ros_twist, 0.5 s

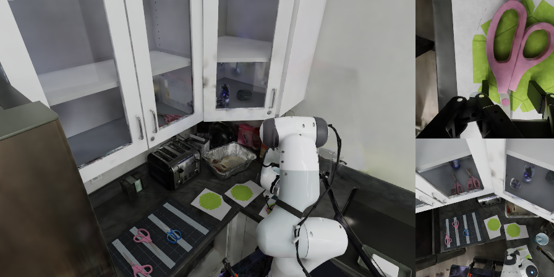R 289 -354 17, 0 0 -100, 33 -95 0, 52. Camera -211 460 1067, 71 -46 -54, -55 -84 0

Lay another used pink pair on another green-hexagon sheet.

twist: {linear: {x: 0.060, y: 0.162, z: 0.123}, angular: {x: -0.05, y: -0.01, z: 0.74}}
gripper: {position: 0.052}
